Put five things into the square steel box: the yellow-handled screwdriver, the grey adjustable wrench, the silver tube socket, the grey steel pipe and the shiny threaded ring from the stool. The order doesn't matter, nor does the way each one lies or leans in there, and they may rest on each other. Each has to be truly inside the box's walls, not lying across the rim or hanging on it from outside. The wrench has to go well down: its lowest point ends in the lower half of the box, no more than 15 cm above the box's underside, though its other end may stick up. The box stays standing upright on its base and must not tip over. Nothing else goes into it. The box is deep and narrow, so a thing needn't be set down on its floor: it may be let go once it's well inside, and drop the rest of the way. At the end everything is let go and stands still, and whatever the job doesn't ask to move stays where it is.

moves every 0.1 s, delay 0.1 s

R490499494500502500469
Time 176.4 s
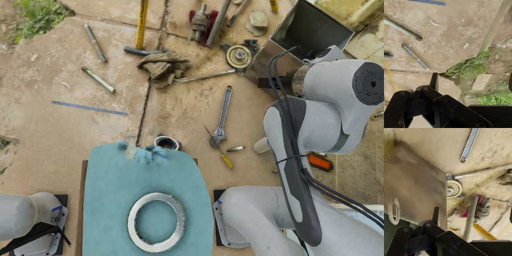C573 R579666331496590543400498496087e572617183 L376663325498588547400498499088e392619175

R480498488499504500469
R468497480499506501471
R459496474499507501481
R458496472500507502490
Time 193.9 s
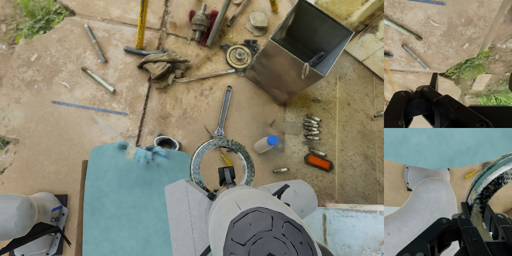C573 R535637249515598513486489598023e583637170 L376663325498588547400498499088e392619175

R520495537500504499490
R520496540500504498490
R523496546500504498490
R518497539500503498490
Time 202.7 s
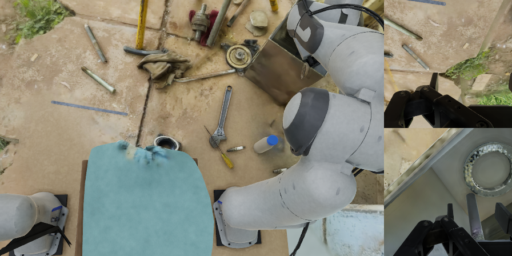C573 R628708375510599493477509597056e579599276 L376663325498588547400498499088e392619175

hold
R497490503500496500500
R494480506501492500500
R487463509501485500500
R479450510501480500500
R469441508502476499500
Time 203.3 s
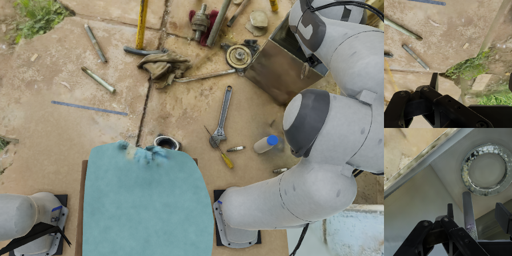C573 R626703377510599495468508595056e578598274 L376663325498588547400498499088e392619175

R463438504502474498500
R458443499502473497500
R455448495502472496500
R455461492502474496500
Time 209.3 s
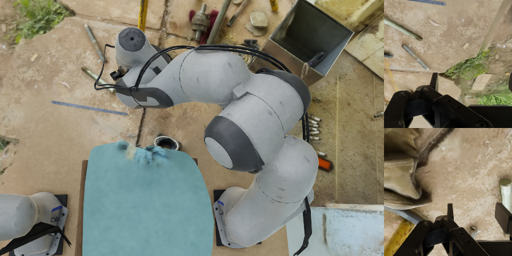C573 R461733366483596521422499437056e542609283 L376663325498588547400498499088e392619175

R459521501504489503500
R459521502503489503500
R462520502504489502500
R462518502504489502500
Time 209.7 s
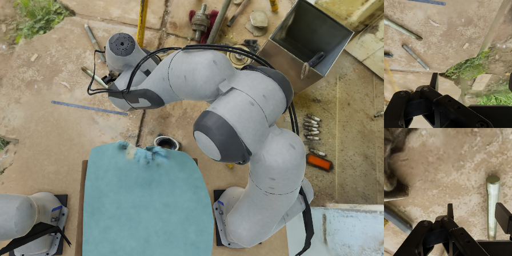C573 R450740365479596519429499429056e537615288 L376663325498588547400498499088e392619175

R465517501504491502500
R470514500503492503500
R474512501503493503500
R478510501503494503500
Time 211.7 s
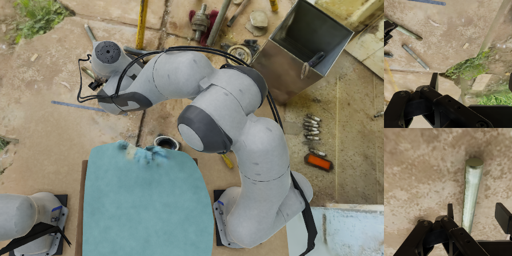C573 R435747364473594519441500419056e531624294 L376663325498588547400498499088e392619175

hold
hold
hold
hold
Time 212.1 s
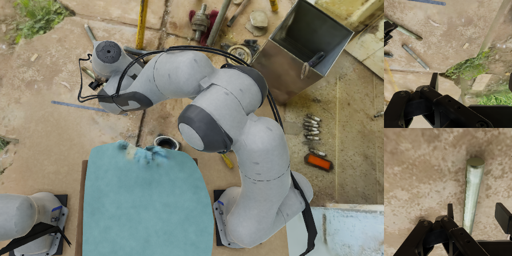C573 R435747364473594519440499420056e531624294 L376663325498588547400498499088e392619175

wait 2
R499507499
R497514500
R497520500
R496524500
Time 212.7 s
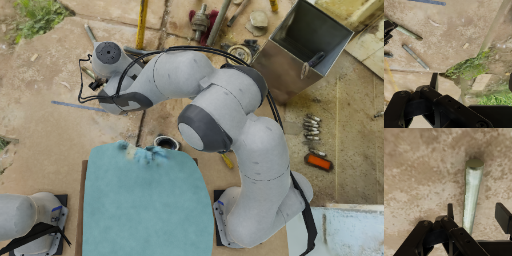C573 R435748364473594519440499420056e531625295 L376663325498588547400498499088e392619175

R496523502
R497520503
R498515504
R498510504
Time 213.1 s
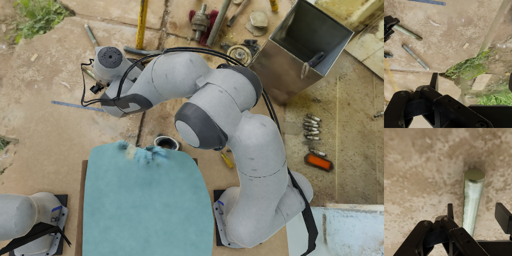C573 R435754363473594518440498420056e529628297 L376663325498588547400498499088e392619175

R499506504502500499489
R499504504502500499489
R499503504502500499486
R499502504501500499494
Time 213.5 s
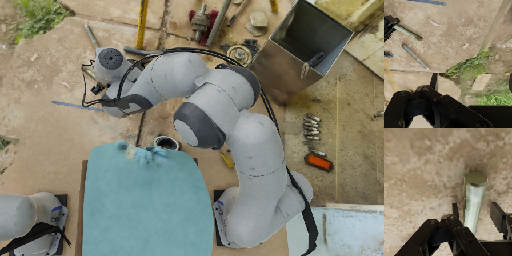C573 R435756363472594518440498420044e529630297 L376663325498588547400498499088e392619175

R499502504501500499491
R499502503
R500502501501500499463
R500501500500500499466
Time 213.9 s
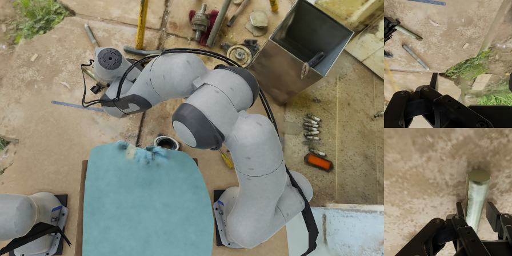C573 R435756364473594519440499420033e528630297 L376663325498588547400498499088e392619175

R500500500500501500469
R501501499500501500477
R501501499499501500477
R501501499499500500477
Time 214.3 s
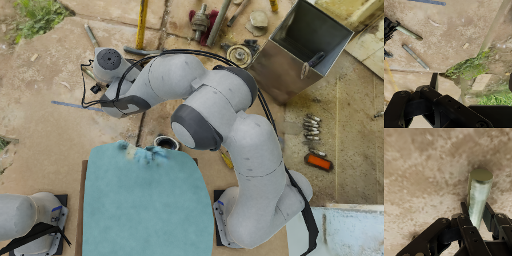C573 R434756364473594520440500420024e527630296 L376663325498588547400498499088e392619175

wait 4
R501493499
R501486499
R501473499
R501461499
R501452499
R502448498
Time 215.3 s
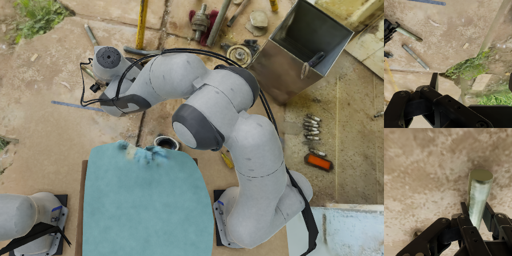C573 R434753365473594520440499420024e528629296 L376663325498588547400498499088e392619175

R503454496
R504462494
R505474492
R505483491
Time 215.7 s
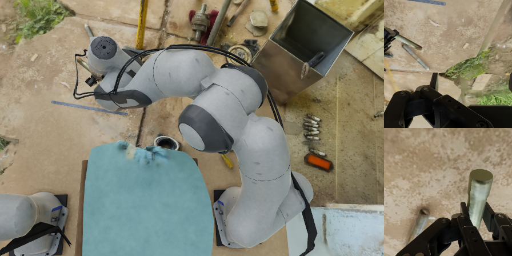C573 R433743366473594520439500421024e531624294 L376663325498588547400498499088e392619175

R506488491
R506489492
R505488492
R505487493
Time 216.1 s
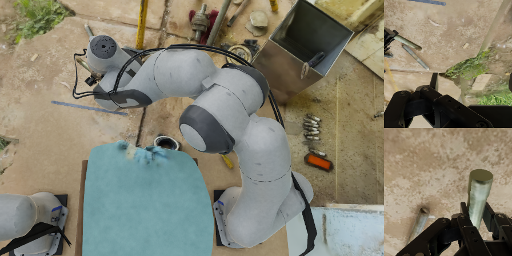C573 R433742366473594520439499421024e532623294 L376663325498588547400498499088e392619175

R505488494
R505491495
R503495497
R501499498
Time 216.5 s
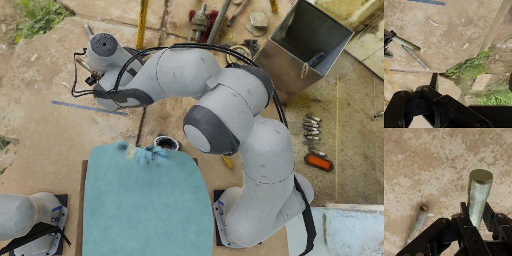C573 R434739364473594519440499420024e533621293 L376663325498588547400498499088e392619175

hold
R499502501
R498502502
R498501502
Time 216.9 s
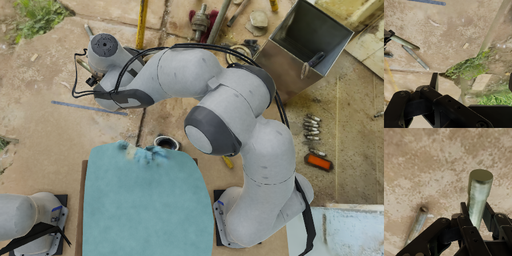C573 R435739364473595519440499420024e533620292 L376663325498588547400498499088e392619175

R498501502
R498501502
R498501502
R498501502
R498501502
R498501502
R498501502
R498501502
R498501502
R498501502
R498501502
R498500502
R498500502
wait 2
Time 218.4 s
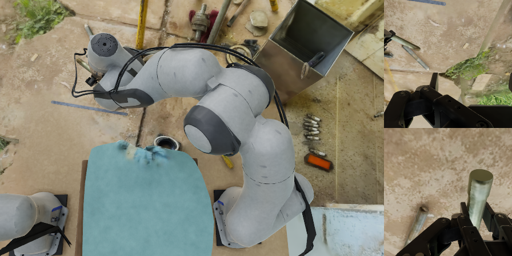C573 R435739364473594519440499420024e533621293 L376663325498588547400498499088e392619175

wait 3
R510494499500501499490
R520488498500501498490
R539477498499502497490
R556466495498503495490
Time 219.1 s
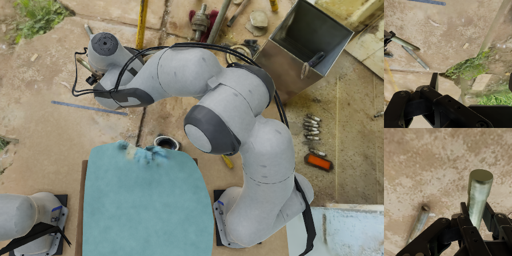C573 R435738365473594519439499420024e534620292 L376663325498588547400498499088e392619175

R572458490496503494490
R580453485496503493490
R563464482497502494490
R564465479497502493490
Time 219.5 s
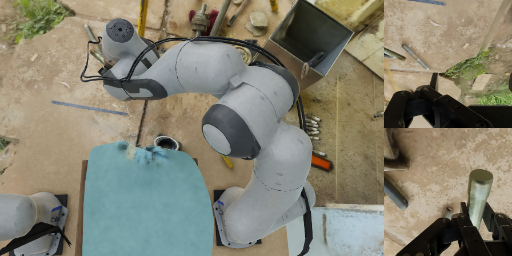C573 R451728369476595518436499423024e543612289 L376663325498588547400498499088e392619175

R565466477496502493490
R573462477495502493490
R580457480496502493490
R562467482497502495490
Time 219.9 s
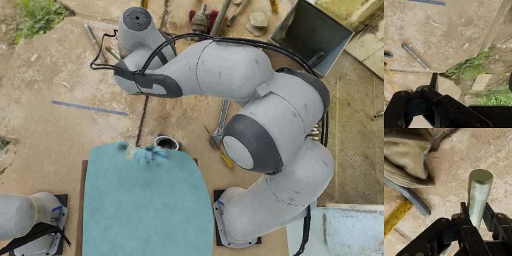C573 R467719368481597516434499425024e551604281 L376663325498588547400498499088e392619175

R554471481498501495490
R547476480497501495490
R548476480497501495490
R541480483497501496490
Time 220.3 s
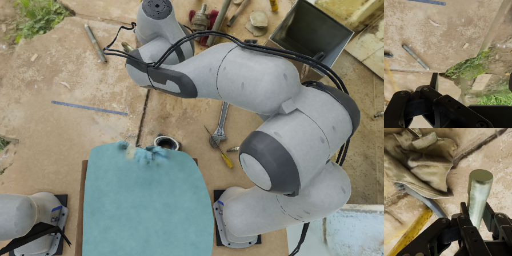C573 R482710367485598514432500426024e556598272 L376663325498588547400498499088e392619175

R543478485498501496490
R546477485498501496490
R550475485497502496490
R544479486498502497490
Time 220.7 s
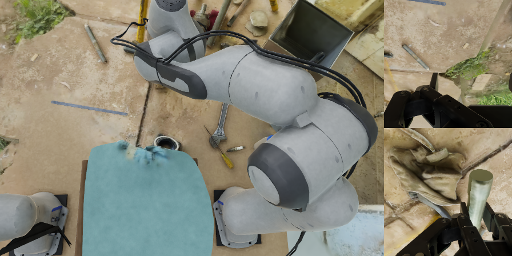C573 R492705366488598512431500427024e559595265 L376663325498588547400498499088e392619175

R545478486498502497490
R546477485498502497490
R549475485497502496490
R542479486498501497490
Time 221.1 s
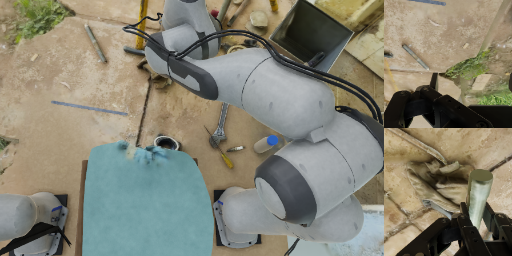C573 R503699366490599511430501429024e562594259 L376663325498588547400498499088e392619175

R543478486498501497490
R544479485498501497490
R548477484497502497490
R541480485498502498490
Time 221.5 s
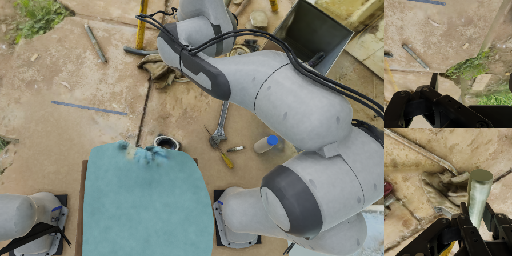C573 R514693365493599509429501430024e564592254 L376663325498588547400498499088e392619175

R541479485498502498490
R543479485497502498490
R547477484497502497490
R540481486497501498490
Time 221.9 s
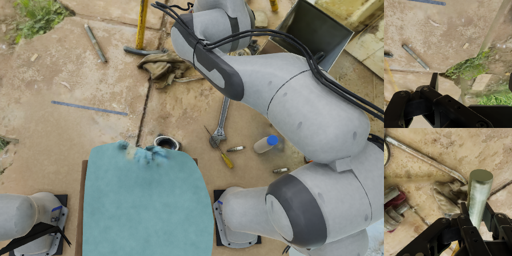C573 R525687365495600508427501431024e565592249 L376663325498588547400498499088e392619175

R540480487498501498490
R541479487497502497490
R546477487497502497490
R539479488498502497490
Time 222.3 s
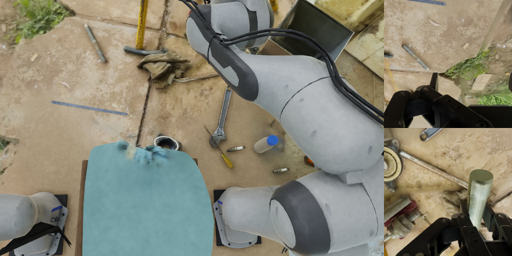C573 R535682363496600505426501433024e567591246 L376663325498588547400498499088e392619175

R542478490498501497490
R544477489497501496490
R549476490497501496490
R542479491498501495490
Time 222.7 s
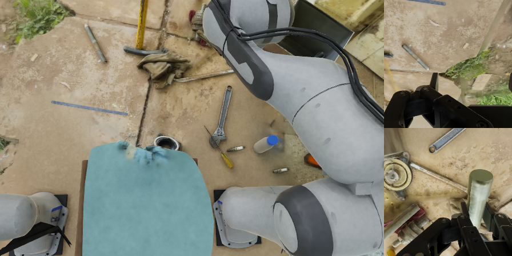C573 R546677362497600504425500434024e568591243 L376663325498588547400498499088e392619175

R544479491498501495490
R546479491497502495490
R551477490496502495490
R544481491497501495490
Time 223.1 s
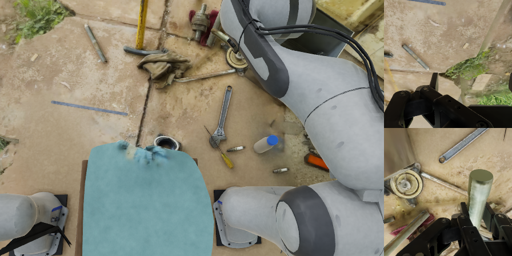C573 R557672361498600502424500435024e569591241 L376663325498588547400498499088e392619175

R545481492497501495490
R546481491497501495490
R551479491496502494490
R544482492497502495490
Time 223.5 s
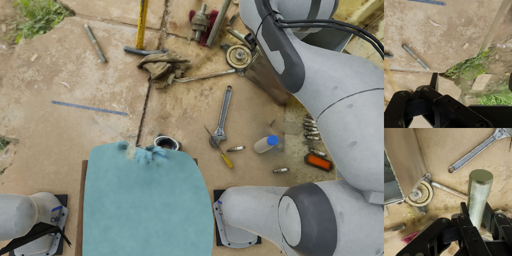C573 R568668361500600500423500437024e570591241 L376663325498588547400498499088e392619175

R545483492496502495490
R547485493496501495490
R553484493495502494490
R545487495496501495490
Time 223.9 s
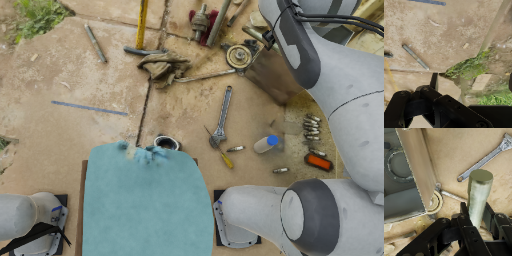C573 R579664360502600498421501438024e571591241 L376663325498588547400498499088e392619175

R546489497495502495490
R548491498494502495490
R554492499493502494490
R546493499494501495490
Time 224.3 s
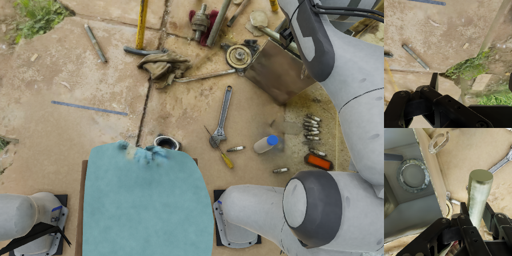C573 R591661360505600496420501440024e572591244 L376663325498588547400498499088e392619175

R547497501494502495490
R548501502493502494490
R553503503492502493490
R545503502493502494490
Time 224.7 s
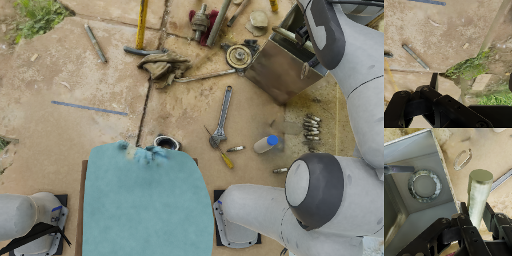C573 R603661361507599492419501441024e574592249 L376663325498588547400498499088e392619175

R542510506493502494490
R541516508492502494490
R543521510491501494490
R535516508493501494490
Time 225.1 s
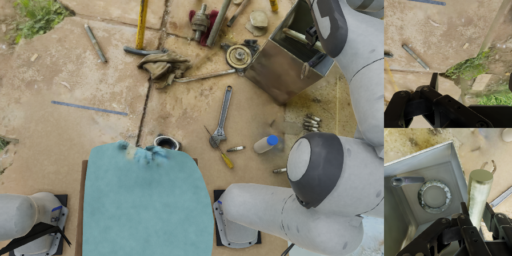C573 R613666364511599487418501443024e576593257 L376663325498588547400498499088e392619175

R531521511493501494490
R528525513493501494490
R528531516493501493490
R525526514495501494490
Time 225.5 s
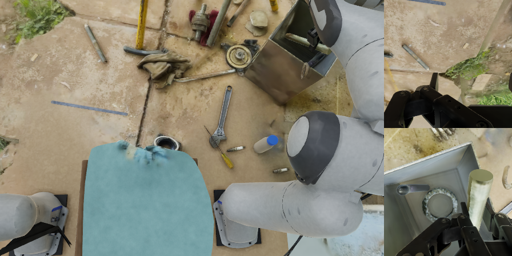C573 R619674367513597480418500443024e577595266 L376663325498588547400498499088e392619175

R524530516495501493490
R522532516496501493490
R522536518495502492490
R519528514496502493490
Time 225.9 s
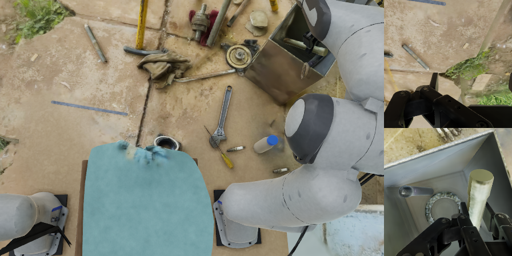C573 R623684371516596476418499443024e579598274 L376663325498588547400498499088e392619175

R517528514496502493490
R516526513497502493490
R514524512497502493490
R513521511497501493490
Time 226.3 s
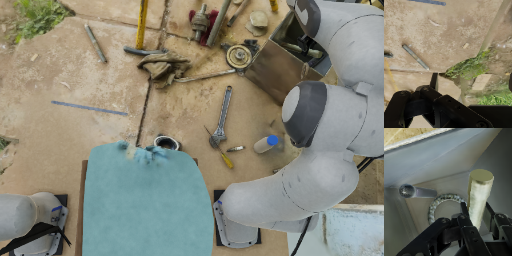C573 R625694375518594472418499443024e580602282 L376663325498588547400498499088e392619175

R512516509498501494490
R510512508498501494490
R509509507499501494490
R509507506499501494490
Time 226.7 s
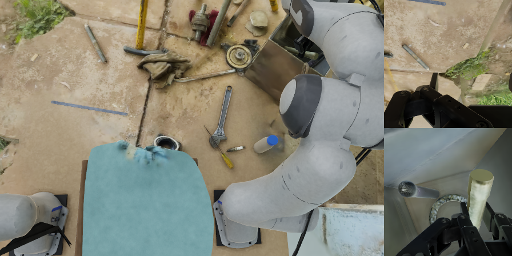C573 R626701377519593470417498444024e581605287 L376663325498588547400498499088e392619175

R509506505499501494490
R508505504499501494490
R508505504499500494490
R508504504499500494490
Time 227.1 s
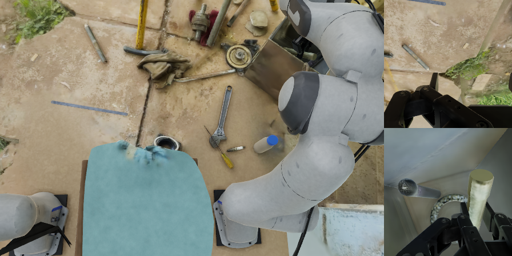C573 R627704378520593469417499444024e581607289 L376663325498588547400498499088e392619175

R508502503499500494533
R507500502500501495533
R507498502500501495532
R507498501500501495524
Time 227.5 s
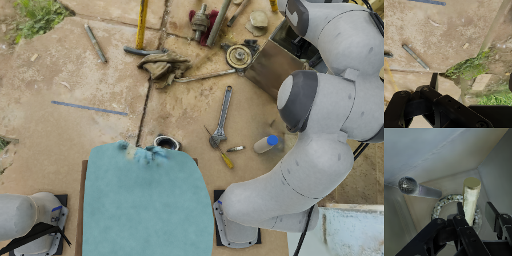C573 R627705379521593468417499444037e581607290 L376663325498588547400498499088e392619175

R507499500500501495515
R506499499499501495507
R505500499499500496500
R502501500
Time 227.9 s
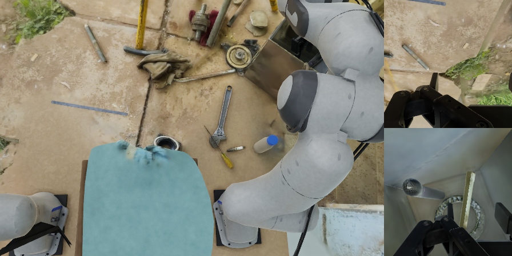C573 R628704379523592468417501444056e581607290 L376663325498588547400498499088e392619175

hold
hold
hold
hold
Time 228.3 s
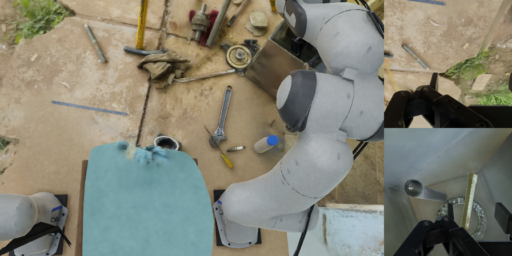C573 R629705379525591468417503444056e581607290 L376663325498588547400498499088e392619175

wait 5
R495489503503501502500
R489478506506501504500
R478461510511502507500
R467448511515503510500
R455439510519504512500
R448436508521504512500
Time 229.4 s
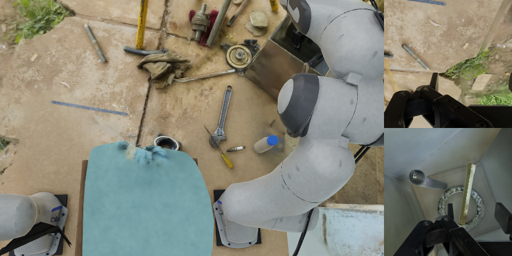C573 R624695384521595476417505445056e580605286 L376663325498588547400498499088e392619175

R439444502523504512500
R432454497523504512500
R433472490520504510500
R436485486517504509500
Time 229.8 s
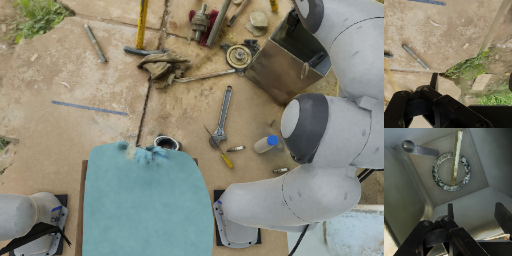C573 R606675389510599500414509449056e577597272 L376663325498588547400498499088e392619175

R440495484515503507500
R455500484511503506500
R457505484511503506500
R455507485511503506500
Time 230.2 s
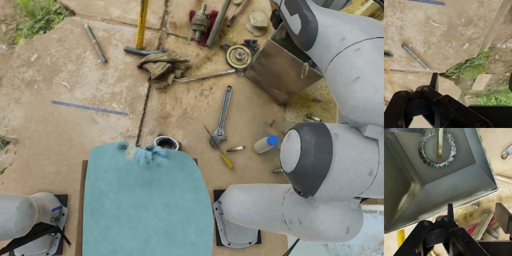C573 R592673387507599511413511452056e574593261 L376663325498588547400498499088e392619175

R450509485512503506500
R458507485509503505500
R458509484509503504500
R458510485509503504500
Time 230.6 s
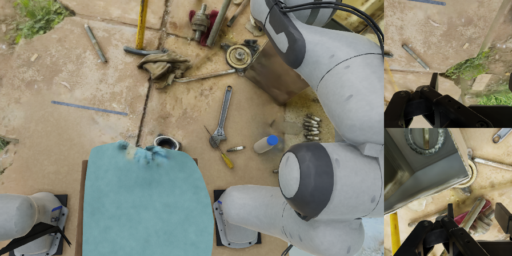C573 R580675386504598521412514455056e572592254 L376663325498588547400498499088e392619175

R454513485510503504500
R462511485508503504500
R462513485507503504500
R462513487507503504500
